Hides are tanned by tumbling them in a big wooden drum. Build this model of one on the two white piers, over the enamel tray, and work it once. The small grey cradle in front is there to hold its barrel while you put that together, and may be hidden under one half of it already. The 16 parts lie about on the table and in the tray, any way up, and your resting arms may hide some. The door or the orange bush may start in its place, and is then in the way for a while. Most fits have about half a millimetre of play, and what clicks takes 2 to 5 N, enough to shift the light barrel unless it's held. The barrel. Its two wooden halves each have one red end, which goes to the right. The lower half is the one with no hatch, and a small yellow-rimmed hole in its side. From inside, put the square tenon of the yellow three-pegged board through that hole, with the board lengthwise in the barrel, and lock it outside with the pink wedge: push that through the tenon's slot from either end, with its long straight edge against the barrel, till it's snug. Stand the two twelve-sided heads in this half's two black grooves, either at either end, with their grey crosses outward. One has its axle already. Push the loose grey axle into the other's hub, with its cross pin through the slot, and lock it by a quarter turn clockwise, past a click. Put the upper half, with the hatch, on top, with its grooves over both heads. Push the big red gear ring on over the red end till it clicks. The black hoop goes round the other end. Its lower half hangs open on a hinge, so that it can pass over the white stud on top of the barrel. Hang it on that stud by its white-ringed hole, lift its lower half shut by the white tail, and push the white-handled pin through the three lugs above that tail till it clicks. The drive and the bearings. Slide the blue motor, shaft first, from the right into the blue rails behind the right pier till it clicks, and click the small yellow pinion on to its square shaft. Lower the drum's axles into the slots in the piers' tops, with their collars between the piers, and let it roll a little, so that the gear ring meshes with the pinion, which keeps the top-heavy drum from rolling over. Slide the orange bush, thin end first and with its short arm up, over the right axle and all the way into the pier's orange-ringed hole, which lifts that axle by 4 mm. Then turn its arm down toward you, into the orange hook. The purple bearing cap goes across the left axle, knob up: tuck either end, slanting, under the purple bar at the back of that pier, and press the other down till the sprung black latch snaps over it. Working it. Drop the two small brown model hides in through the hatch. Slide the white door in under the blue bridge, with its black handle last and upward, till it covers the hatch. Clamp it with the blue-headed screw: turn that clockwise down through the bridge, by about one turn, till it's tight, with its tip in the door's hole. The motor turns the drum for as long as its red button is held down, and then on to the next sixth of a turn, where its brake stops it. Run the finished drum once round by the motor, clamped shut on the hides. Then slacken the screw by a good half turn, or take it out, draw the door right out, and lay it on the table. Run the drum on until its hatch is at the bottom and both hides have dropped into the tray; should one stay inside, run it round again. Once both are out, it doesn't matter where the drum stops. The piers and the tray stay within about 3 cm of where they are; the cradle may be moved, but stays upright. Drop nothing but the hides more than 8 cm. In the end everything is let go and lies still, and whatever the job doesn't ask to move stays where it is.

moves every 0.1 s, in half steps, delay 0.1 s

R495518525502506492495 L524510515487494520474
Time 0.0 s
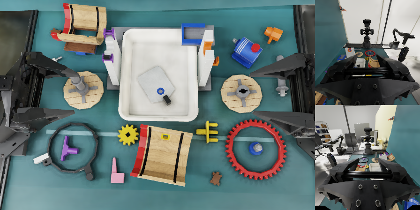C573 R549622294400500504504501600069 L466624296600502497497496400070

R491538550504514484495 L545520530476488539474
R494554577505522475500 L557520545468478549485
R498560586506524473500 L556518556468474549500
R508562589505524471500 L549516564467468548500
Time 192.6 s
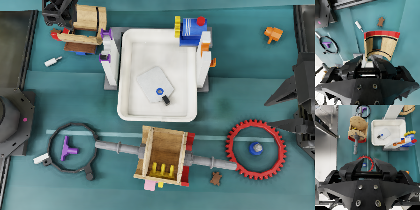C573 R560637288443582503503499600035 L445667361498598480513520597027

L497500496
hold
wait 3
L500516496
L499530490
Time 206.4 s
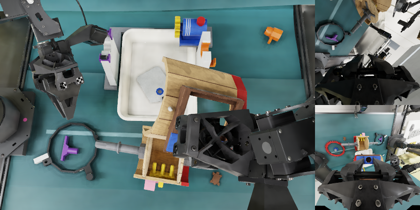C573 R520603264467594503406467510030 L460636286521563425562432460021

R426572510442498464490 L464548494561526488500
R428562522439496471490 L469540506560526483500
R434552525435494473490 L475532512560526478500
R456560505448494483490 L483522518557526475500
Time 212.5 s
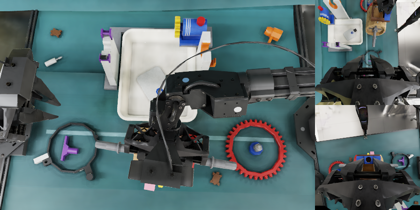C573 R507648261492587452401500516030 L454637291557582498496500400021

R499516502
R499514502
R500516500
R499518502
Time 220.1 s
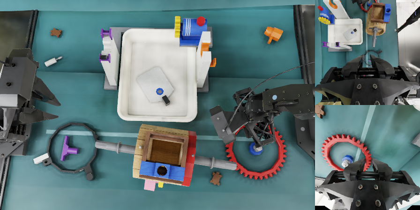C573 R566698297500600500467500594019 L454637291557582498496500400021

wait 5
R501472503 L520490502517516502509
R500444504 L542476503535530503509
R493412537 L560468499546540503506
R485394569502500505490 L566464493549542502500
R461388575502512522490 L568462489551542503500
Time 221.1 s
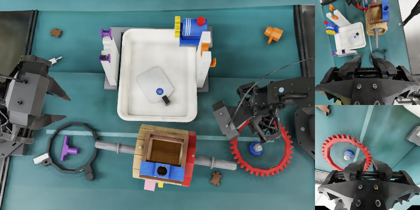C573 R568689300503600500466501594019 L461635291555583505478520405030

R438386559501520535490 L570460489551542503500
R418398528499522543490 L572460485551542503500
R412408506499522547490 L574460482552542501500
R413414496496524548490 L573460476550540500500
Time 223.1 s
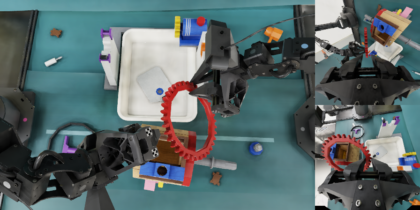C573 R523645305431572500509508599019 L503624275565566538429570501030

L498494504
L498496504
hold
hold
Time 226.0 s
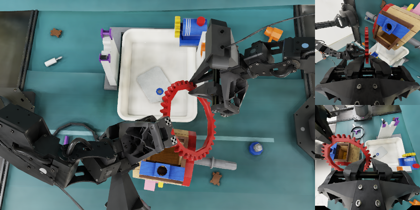C573 R523644305431572500509508599019 L510631281566564539430572501012

L500498500500500500489
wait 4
R500500500500500500514
R500500500500500500514
R500500500500500500510
hold
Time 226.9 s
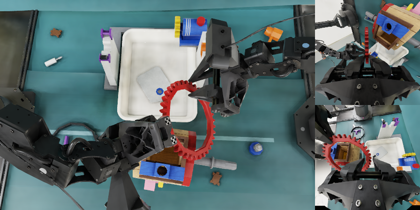C573 R523644305430572500509508599031 L510631281566565539430571500012

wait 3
R519482499
R537464500
R546456516507486495500
R548462533512474491500
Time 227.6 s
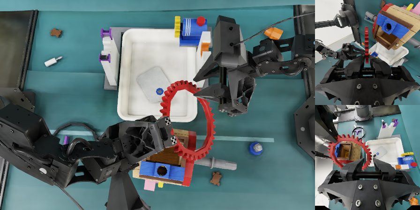C573 R526640304430572499506507600031 L510631281566564539430571501012

R542466544514466492500 L497490510521510507490
R535468540514462496500 L496480520542520514490
R528464532512458502500 L493474526553524520490
R527460526512456507500 L492470527555524521490
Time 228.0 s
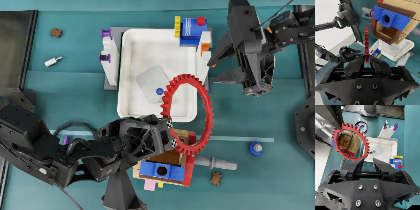C573 R533634311435575492483496599031 L510629283565562544426565518012

R526452523511454513500 L490466526556524522490
R525446521513452518500 L489466524555522524490
R524442518514452524500 L490474522555520524490
R524438515515452527500 L490484522555520524490
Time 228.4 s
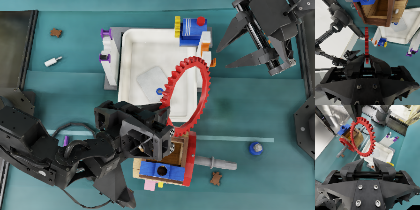C573 R538626315433571479454483587031 L509625289564555555423542548012

R507458504512462525500 L490506522559520526490
R489482496508470523500 L490524522560518528490
R484498491502482513500 L490534518561520529490
R490506497498494504500 L492538514560520531490
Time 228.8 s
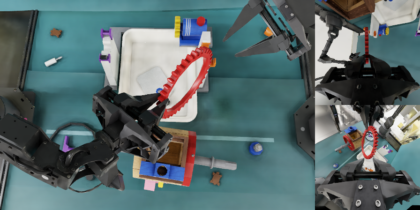C573 R540619316429564470440466572031 L508625293563544564426510567012

R494508499 L492540507560522531490
R496508500494498499500 L492540507562522532490
R496508500494498499500 L492528502541514520490
R496508498494498499500 L496516500522506510490
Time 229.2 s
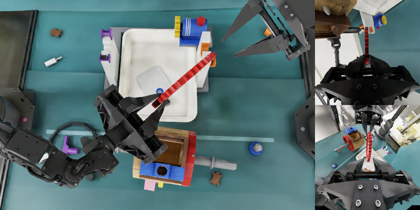C573 R539619316429563469439465571031 L507631295565532569436475573012

R497506501 L495506497509502505490
R499504502 L495506497507502504490
R501504503 L494506499505500503490
L495504497505500503490
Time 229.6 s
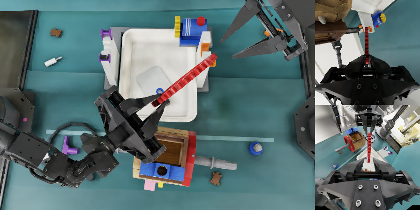C573 R539620315429563468438467571031 L507632295566530569438470572012

L496506498
L498504499
hold
hold
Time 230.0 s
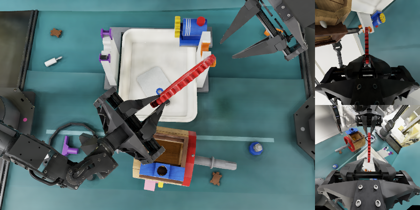C573 R539620315429563467438467571031 L506632295566530569438469572012

hold
R486512497
R474522493
R471526491
R474526485499498497500
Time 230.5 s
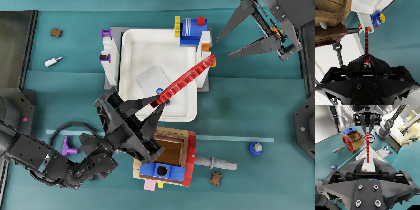C573 R536621316429562468439467572031 L506633295565530570438468572012

R482520488
R486516488
R489516487
R489518487
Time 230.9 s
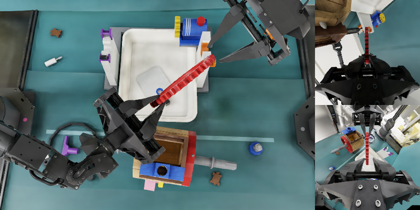C573 R533624315429563468439467572031 L506633295565530570438468572012

R487516486
R487518486
R489516487
R492510489
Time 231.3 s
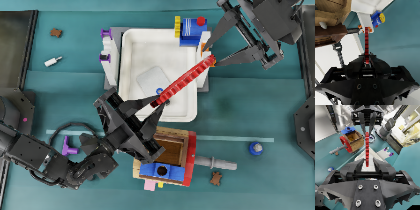C573 R531626314429563468439467572031 L506633295565530570438468572012

R496508491
R499504490
R500504491
R499504490
R500504491
R499502493
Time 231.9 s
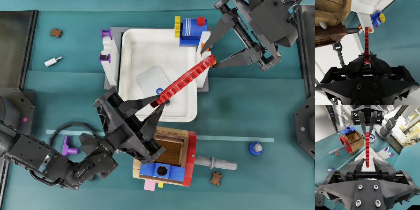C573 R530627313429563468438467572031 L506633295565530570438468572012

hold
R501500498498500499468
R501500498498500499468
R502500501500500500482
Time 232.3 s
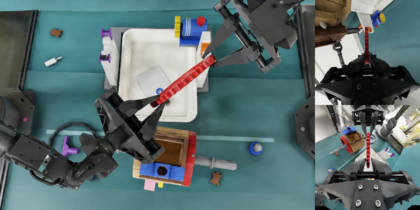C573 R530627313430563467438468572015 L506633295565530570438468572012

R499498502500500500489
R500500500500500500489
R500500500500500500489
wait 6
L500500500502500501514
L500498500500502500514
L500500500500500500511
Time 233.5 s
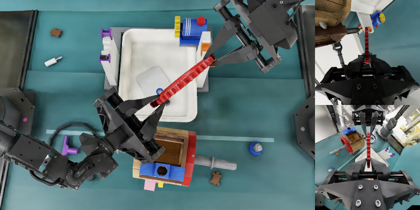C573 R530627313430563467438468572012 L506633295565530570438468572018

hold
hold
hold
hold
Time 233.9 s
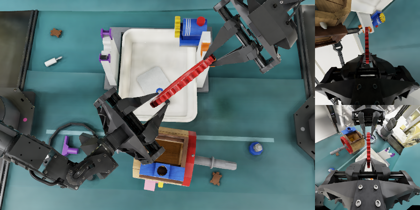C573 R530627313430563467438468572012 L506633295566529570438468572024

L482490483
L463486464498500499500
L455504470476490494514
L457524487456480489514
R536472488496494495490 L465538510446470486508
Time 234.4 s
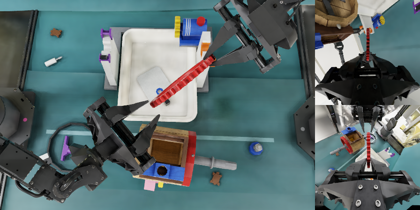C573 R530627313430563467438468572012 L501633290564533569436474572033

R575446475493486492490 L469544519444466485500
R582450442489472491490 L472544521442464484500
R568468419486462492490 L472544521444462485500
R555488400482456492490 L473542515445460483500
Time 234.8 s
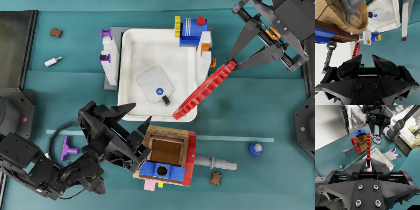C573 R541623306438565456429477566012 L496640291555551566422503562037

R553496397482452492490 L475540509445460483500
R562496395478448490490 L476538507447458484500
R572494391475444491490 L477536505447458484500
R579496398473442492490 L477532501448456483500
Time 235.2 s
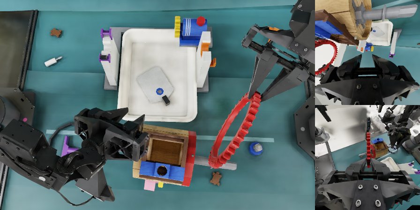C573 R551622289459562433412490546012 L492647291546566560411527538037

R584498405471442491490 L479530497448454483500
R555546437478460495490 L478528495449454485500
R524592465485476498490 L480526491450452486500
R506626485491490500490 L482522490450450486500
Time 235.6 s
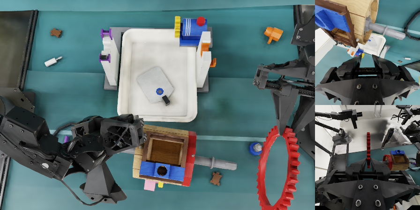C573 R562626275484552416402499519012 L489653290538578549409541503037

R505638491 L483520489450450486500
R502636505499498497490 L485514485453450486500
R495632518 L486512483452448487500
R455600537 L487510482454448488500
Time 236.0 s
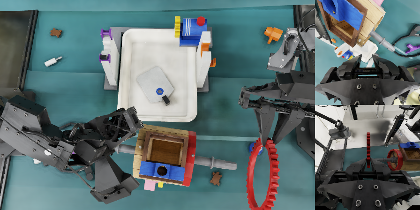C573 R562649274486551415401499515012 L486656287531588536417544466037

R420574550 L490508481453446490500
R388538546 L492506482455446491500
R371514534 L495502481455446491500
R381500521 L495498479455444491500
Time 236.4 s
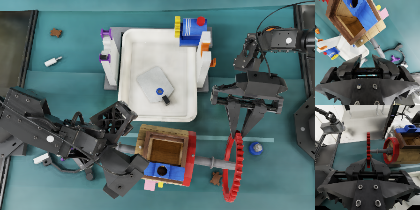C573 R548662282487551415401501516012 L484658283527594522435534432037

R397496512 L498498478454444493500
R440494506 L499498477455444494500
R472492501 L501496478455444494500
R491492500 L507512479462452495500
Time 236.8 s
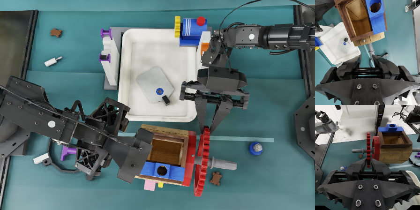C573 R533663284487551415401501516012 L483658279525597506462516409037

R496490498 L513526484467460498500
R496492498 L512522491480476498500
R499490497 L507514499489486499500
R499492497 L504506500494492499500
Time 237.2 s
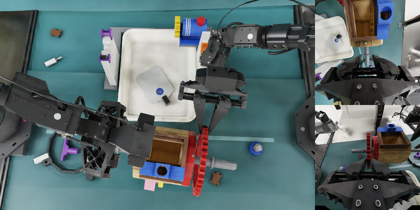C573 R532663284487551415401501516012 L484661276526596497480502402037

R498494499 L504504502496494500500
R498496499 L504502502496494500500
L504502502496494500500
hold
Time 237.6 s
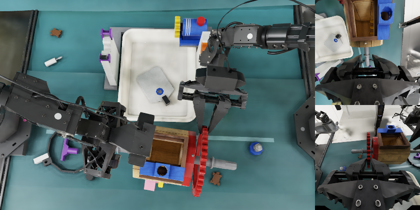C573 R532662284487550415401501515012 L484661276526596496481501402037

hold
hold
hold
hold
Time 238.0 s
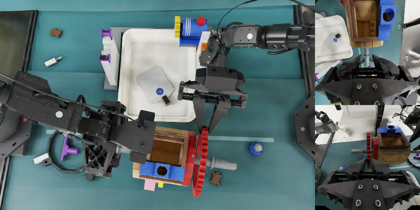C573 R532662284487550415401501515012 L484662276527596495483500401037

hold
L504518500
L507532499
L510536499
L509532500
L505520498
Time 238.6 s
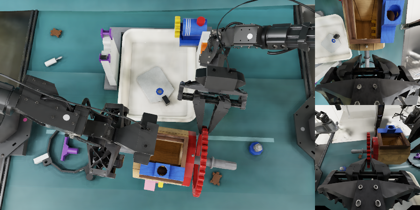C573 R532662284487550415401501515012 L486666276527596495483499401037

L504516500
L503516499
L503518499
L505516498
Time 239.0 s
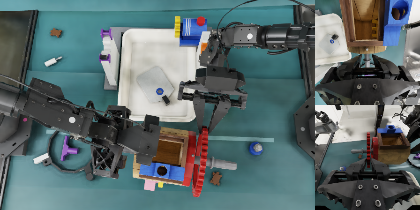C573 R532662284487550415401501515012 L487670276527596495483499401037

L504516497
L503514499
L503508499
hold
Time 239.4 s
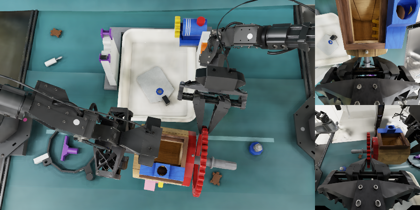C573 R532662284487550415401501515012 L487672276527596495483499401037

hold
hold
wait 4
L500500500502500501472
L500500500502500501472
